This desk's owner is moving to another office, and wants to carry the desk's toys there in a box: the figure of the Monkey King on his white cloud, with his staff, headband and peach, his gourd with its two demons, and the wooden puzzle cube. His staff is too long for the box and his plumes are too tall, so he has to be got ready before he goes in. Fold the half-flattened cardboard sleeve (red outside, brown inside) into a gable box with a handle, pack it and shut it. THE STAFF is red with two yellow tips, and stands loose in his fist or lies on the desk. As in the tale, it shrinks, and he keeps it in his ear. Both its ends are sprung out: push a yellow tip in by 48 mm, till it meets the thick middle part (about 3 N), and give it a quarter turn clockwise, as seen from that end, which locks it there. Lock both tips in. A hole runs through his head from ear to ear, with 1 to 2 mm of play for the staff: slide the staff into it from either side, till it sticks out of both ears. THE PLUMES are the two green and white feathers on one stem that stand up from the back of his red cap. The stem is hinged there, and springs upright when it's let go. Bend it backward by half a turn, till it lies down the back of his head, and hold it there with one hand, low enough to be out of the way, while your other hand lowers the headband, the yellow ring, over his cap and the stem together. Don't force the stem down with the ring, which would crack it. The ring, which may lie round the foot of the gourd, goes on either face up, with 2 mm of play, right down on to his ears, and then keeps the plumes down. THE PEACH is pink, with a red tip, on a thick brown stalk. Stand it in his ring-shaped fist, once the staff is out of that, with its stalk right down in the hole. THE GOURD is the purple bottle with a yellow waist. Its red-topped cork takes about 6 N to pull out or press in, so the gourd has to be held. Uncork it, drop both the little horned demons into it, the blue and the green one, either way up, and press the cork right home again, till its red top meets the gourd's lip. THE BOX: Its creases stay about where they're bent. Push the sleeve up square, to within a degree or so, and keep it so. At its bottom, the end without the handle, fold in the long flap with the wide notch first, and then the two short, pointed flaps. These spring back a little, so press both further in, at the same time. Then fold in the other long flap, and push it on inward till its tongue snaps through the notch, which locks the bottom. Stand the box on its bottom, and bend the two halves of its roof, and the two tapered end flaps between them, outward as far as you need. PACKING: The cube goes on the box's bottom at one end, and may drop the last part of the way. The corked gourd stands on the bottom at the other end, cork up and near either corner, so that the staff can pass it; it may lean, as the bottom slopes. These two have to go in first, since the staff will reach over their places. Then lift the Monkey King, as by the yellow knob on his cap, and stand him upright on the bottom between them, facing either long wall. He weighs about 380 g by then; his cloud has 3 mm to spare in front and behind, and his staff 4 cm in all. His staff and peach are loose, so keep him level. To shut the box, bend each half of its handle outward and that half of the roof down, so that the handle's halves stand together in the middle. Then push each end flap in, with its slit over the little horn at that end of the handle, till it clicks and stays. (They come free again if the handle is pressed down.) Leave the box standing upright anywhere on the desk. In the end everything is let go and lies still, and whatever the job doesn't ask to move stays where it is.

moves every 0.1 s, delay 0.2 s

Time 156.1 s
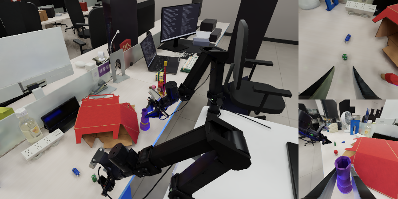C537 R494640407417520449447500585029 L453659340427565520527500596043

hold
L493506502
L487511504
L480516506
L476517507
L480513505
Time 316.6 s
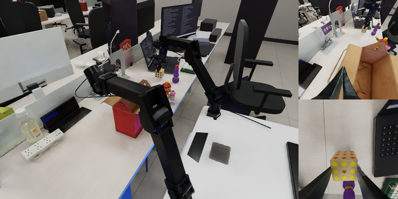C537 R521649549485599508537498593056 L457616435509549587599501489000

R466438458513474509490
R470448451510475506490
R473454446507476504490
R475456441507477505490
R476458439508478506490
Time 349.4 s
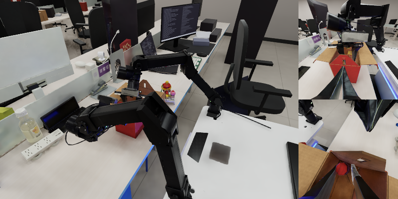C537 R478635406486571431401491511036 L467620395536516592593501464000

R502485500
R503480506
R505481513
R508473524499500502500
R511466531497500507500
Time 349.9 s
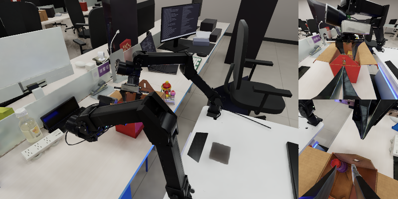C537 R477628408485571431401489511037 L467620395536516592593501464000

R521460538497506504500
R530457542498512499500
R538469545498515495500
R542481548498516494500
R544490550499515495500
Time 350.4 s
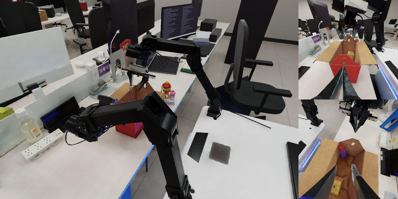C537 R486613426475570433403485521037 L467620395536516592593501464000

R543492550499514496500
R544497550499513497500
R546500549499512496500
R547504547499512496500
R547506546498512497500
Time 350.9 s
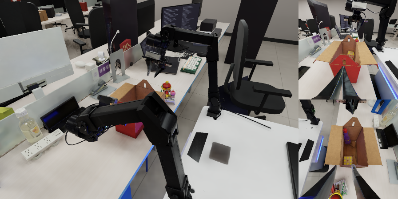C537 R507609451464573442411492545037 L467620395536516592593501464000

R546512546498513497500
R544515545498514497500
R539525539499517496500
R534533535499519495500
R518532521500512497500
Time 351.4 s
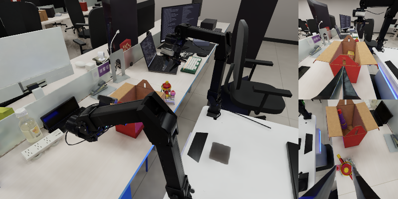C537 R529615475455575452425497566037 L467620395536516592593501464000

R505526508500506499500
R498513500
R499504499
hold
R500500497
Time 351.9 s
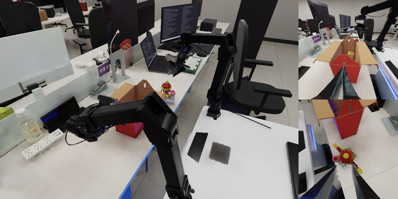C537 R535626482451577459435499576037 L467620395536516592593501464000

R500501498
R500501498
R500500498
hold
hold
R496506495499500500505
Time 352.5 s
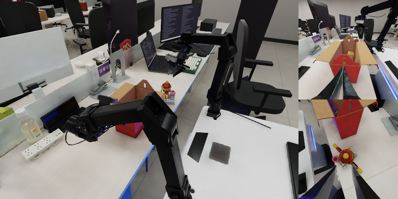C537 R535626482451577459435499576037 L467620395536516592593501464000

R491513492499500500505
R486519490
R483522490501502501500
R486517493
R490510497
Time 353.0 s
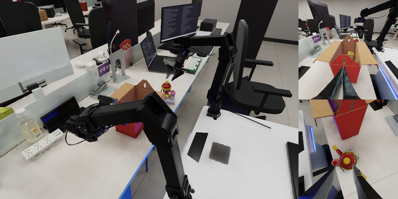C537 R532632478452577457434501575041 L467620395536516592593501464000

R495504501
R498502502
R499501503
R500501502
hold
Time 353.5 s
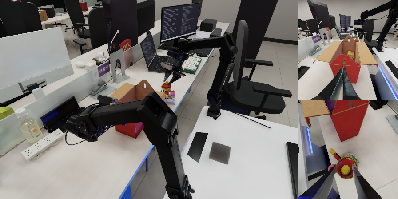C537 R529635476451576458436501577041 L467620395536516592593501464000

R500500501501500500460
R500500501500500500460
R500500500500500500473
R500500500500499500483
R500500500500499500483
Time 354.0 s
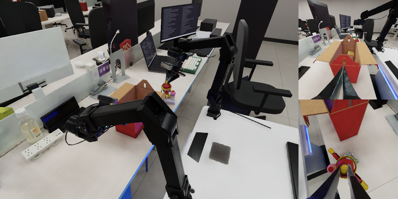C537 R529636477451577459436500577018 L467620395536516592593501464000

R500500500500500500483
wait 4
R500493500
R500486500
R502471498
R503458496498500503490
R507447493498501503490
R511442489497501503490
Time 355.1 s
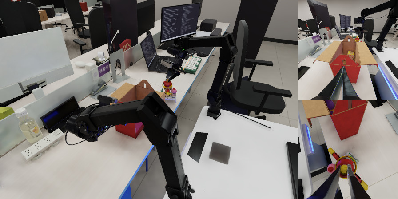C537 R530630477453579461436501577018 L467620395536516592593501464000

R508440483497503503490
R505441479497504503490
R498443475497506505490
R494445472498507506490
R487449468497507505490
